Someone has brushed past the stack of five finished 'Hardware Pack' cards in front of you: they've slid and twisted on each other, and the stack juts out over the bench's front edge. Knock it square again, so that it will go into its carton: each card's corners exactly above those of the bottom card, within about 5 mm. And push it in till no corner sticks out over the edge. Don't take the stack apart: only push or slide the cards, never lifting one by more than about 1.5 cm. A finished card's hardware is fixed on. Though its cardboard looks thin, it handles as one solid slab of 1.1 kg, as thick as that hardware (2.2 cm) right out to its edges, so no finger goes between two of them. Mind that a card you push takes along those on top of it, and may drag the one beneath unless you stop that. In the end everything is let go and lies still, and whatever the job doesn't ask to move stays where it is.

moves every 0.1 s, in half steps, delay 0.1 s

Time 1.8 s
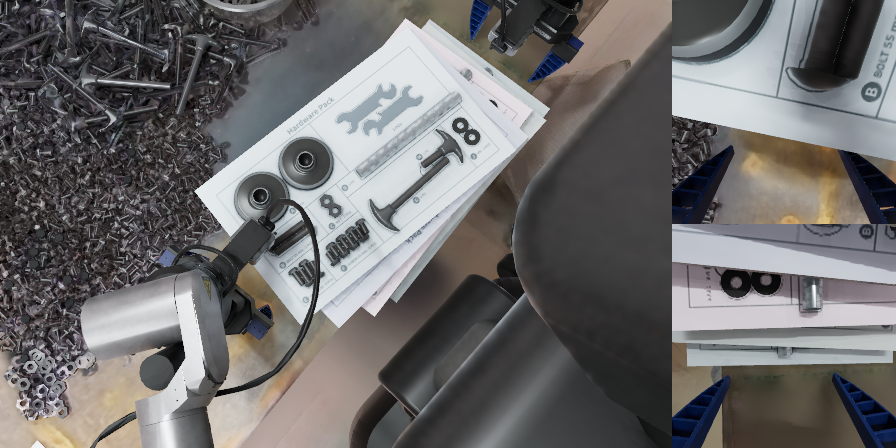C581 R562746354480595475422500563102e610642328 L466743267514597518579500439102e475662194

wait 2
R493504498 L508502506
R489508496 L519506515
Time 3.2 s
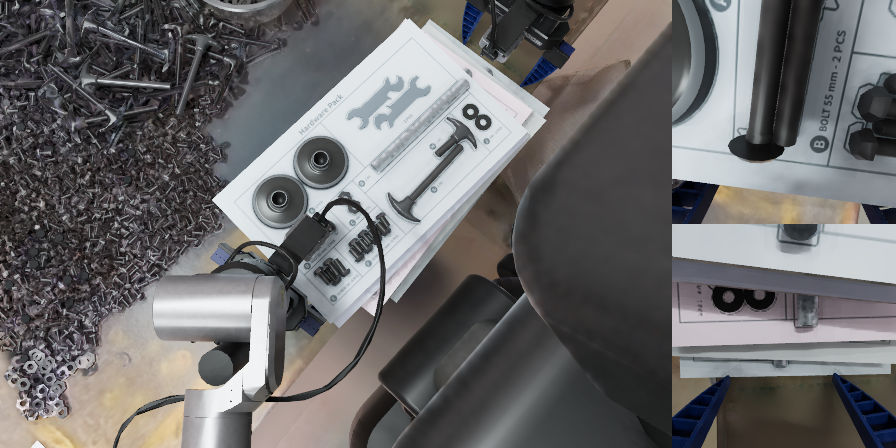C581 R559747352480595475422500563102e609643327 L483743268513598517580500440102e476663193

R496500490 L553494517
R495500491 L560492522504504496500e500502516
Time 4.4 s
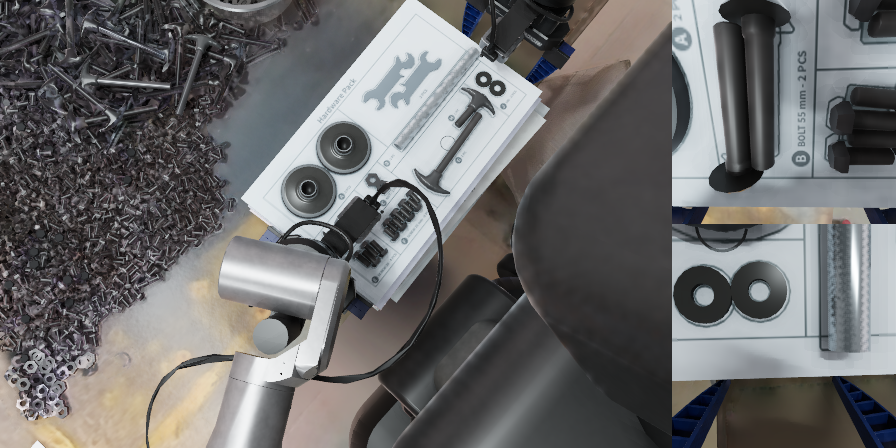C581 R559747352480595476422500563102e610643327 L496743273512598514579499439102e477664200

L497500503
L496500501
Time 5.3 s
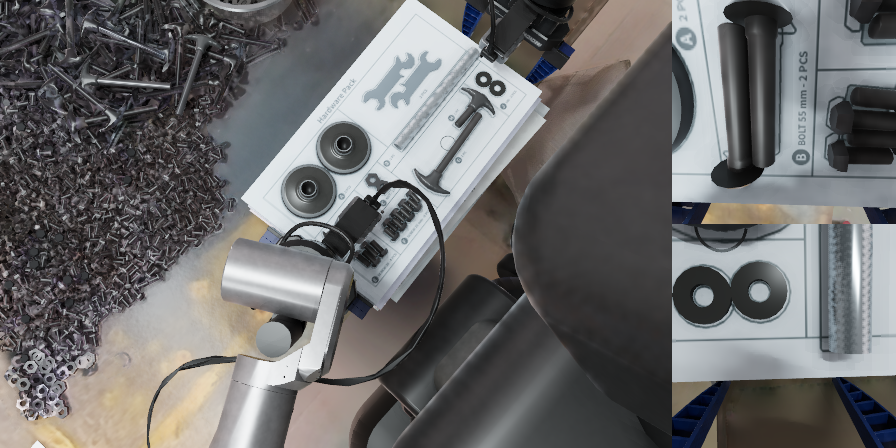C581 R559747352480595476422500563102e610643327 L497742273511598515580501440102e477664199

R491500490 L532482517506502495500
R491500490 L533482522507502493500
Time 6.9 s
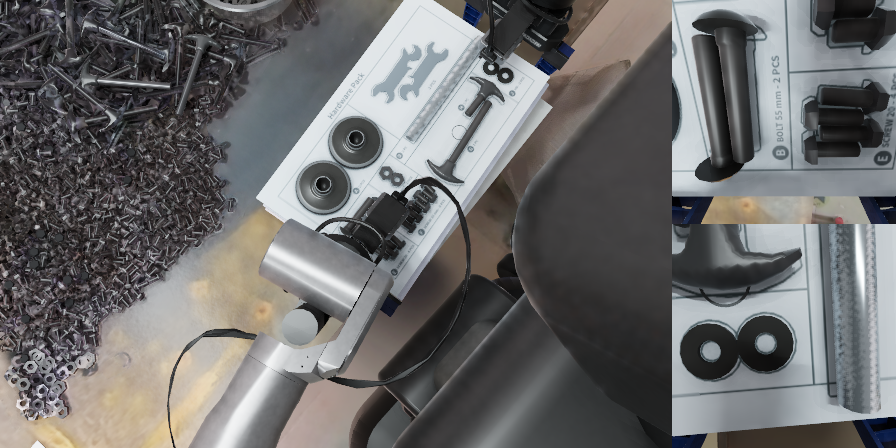C581 R559747352481595477422500563102e610643327 L505741273509599513580501441102e471660207

R491500490 L554482527507506493500
R504496504 L525494502506506492500
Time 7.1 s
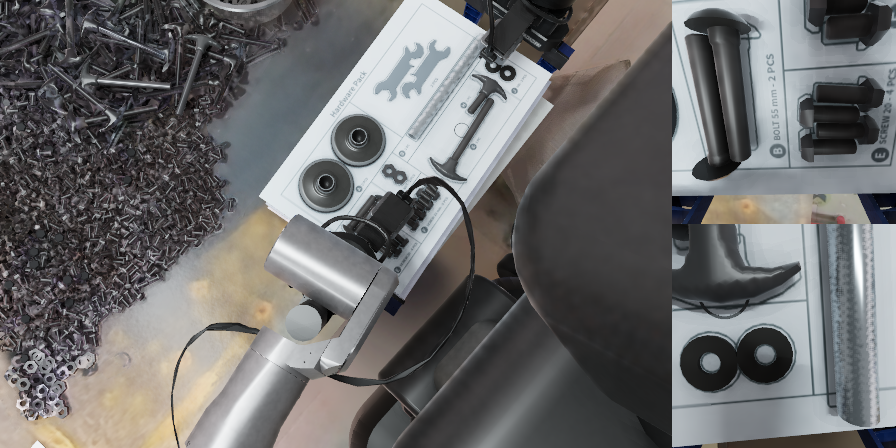C581 R559747352481595477422500563102e610642327 L506741273508599513580501440102e471660208

R514492519 L497506476508506491500e468484464
R518440535499508499500 L492498467506488476460e461476441
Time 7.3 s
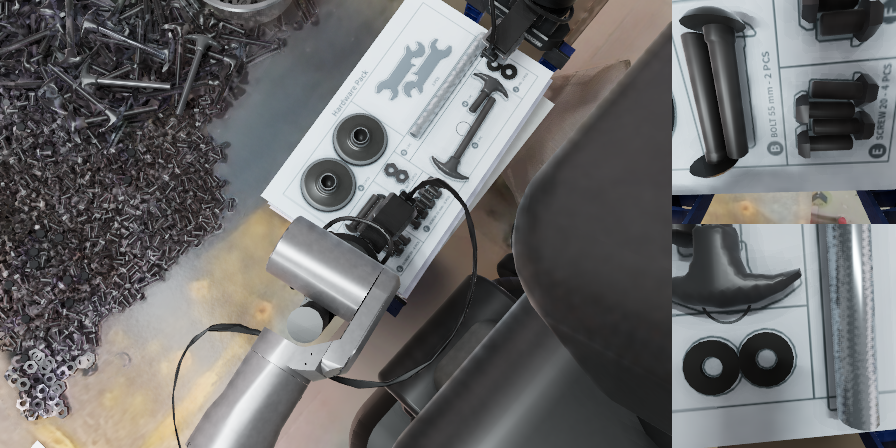C581 R560747352480595476422500562102e610642327 L507741273511598515579501439103e470659206

R517392549500514494500 L485490462499470466460
R496372544503524495500 L489486470500462457460
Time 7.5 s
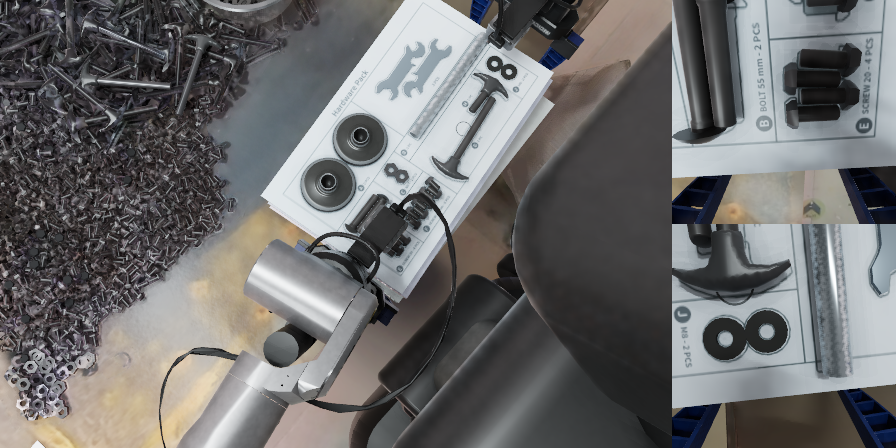C581 R562740355480595475425502566102e612639329 L506740269520597517582493443079e466657200

R481378530503536492500 L496490469500462457471
R452398513504546489500 L500494470498460459483
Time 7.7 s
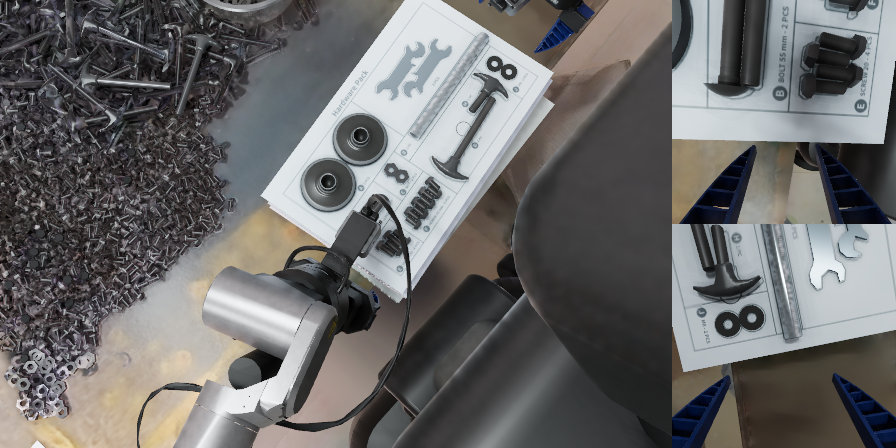C581 R561727359480596478433503574102e616632331 L506738267532592521587480455052e464655193

R433416506504554486500e487454533 L505496469497460457494
R412442498505558485500e461472537 L508498469498460456500
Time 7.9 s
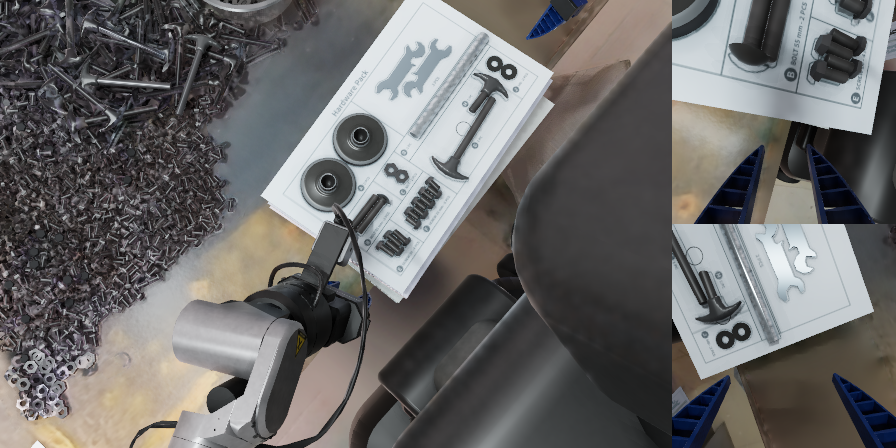C581 R556718360481597482450506586102e616628334 L507737264543587526588466467041e464654186

R406462500507560483500 L510500469497460457500
R396482494505560485500 L515502468497462457500
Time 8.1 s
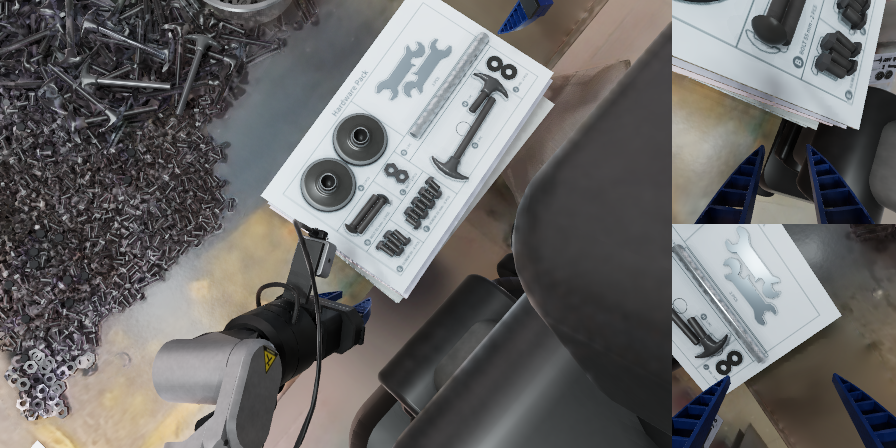C581 R548713360485598488472507596102e612626337 L508737262552579532585452479040e465653181

R390490491504562486500 L517502471497462457500e544512447
R387502490502560487500e387516523 L517504471497460457500e554516452
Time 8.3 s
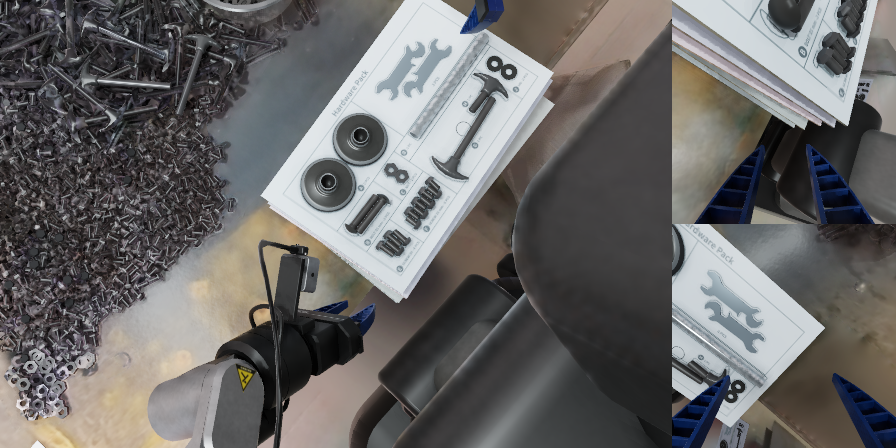C581 R538711360489599493496507600102e603629339 L509737259559571539579439490040e468653176

R387510490502558487500e377506518 L526502475498460456500
R393528494504554486500 L530504476497460457500
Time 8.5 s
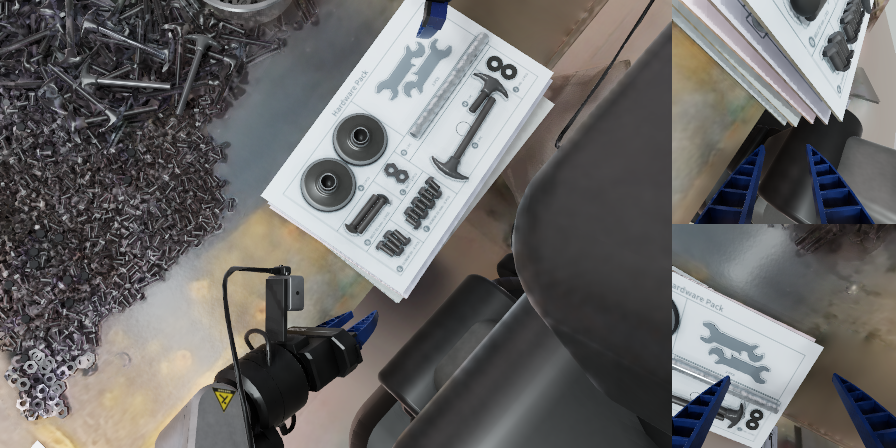C581 R527712358492600495519506598102e591631341 L511737256563561547569428501040e474655171

R392542489504552486500 L534504478497462457500
R416576481501542489500 L539506481498464459500
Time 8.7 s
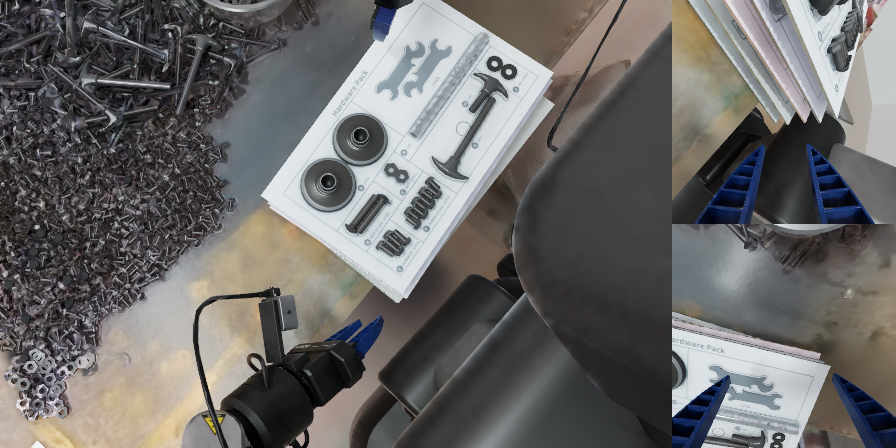C581 R517716358497600498539503592102e579633340 L514737254565552556557418510040e479656168

R439602477501532492500e399522461 L542510484498464459500
R481596479500518494500e441516470 L540510491499474469500
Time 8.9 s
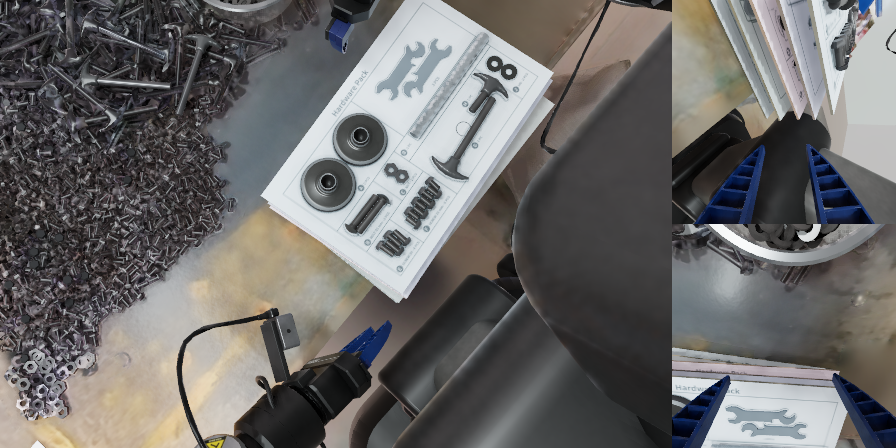C581 R509724356499600498552502586102e567636337 L518737252564543564543411516040e486659166

R504574489502506496500 L534510496497482479500
R507540496 L517502501499490490500
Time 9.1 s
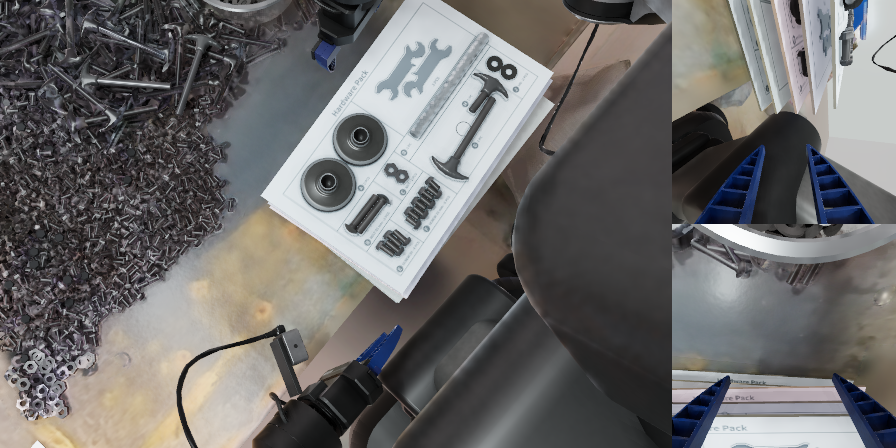C581 R507733354501600499556501583102e561638334 L521739251562537569532408520040e491660166

R504516496 L508500501
hold
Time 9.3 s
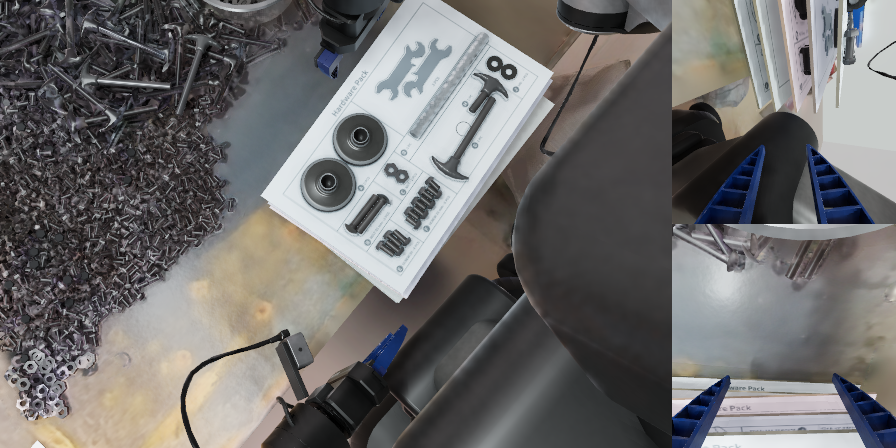C581 R508737353502600499556500583102e560639333 L523739251562536570529407522040e493661166

hold
hold
